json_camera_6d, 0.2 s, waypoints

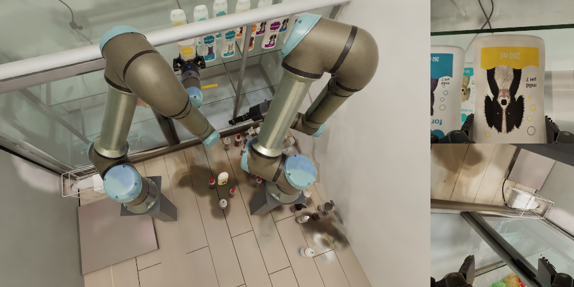R 94 -117 1163, -79 24 56, -51 26 -82, 69. L -126 -411 1021, -14 -80 58, -99 13 -6, 71. Camera 1642, 0 -41 -91
{"right": {"position": [0.094, -0.117, 1.163], "rotation": [0.340, 0.936, 0.086, -0.506, 0.259, -0.823], "gripper": 0.069}, "left": {"position": [-0.126, -0.411, 1.021], "rotation": [0.026, 0.581, 0.813, -0.990, 0.127, -0.059], "gripper": 0.071}}

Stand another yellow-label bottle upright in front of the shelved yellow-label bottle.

{"right": {"position": [0.094, -0.117, 1.163], "rotation": [0.341, 0.936, 0.085, -0.505, 0.259, -0.823], "gripper": 0.068}, "left": {"position": [-0.148, -0.490, 1.061], "rotation": [0.022, 0.576, 0.817, -0.988, 0.138, -0.070], "gripper": 0.031}}
